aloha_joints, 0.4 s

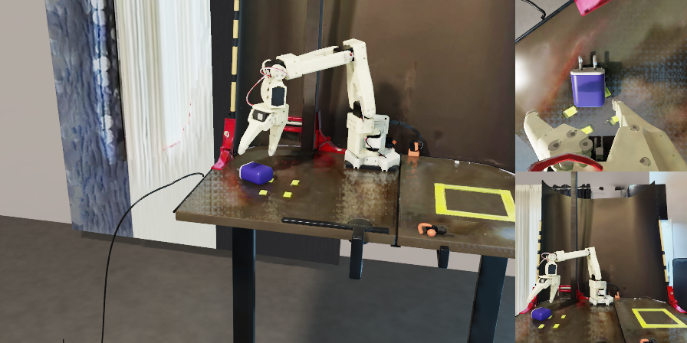R joints 58 12 -2 77 31, 123 -192 57, 1 -5 -100, -87 49 -3, 75. Camera 1144 45 414, -91 -22 -36, -24 97 1
[1.011, 0.217, -0.038, 1.348, 0.544, 0.65]

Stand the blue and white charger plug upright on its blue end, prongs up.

[1.022, 0.296, 0.053, 1.154, 0.569, 0.59]
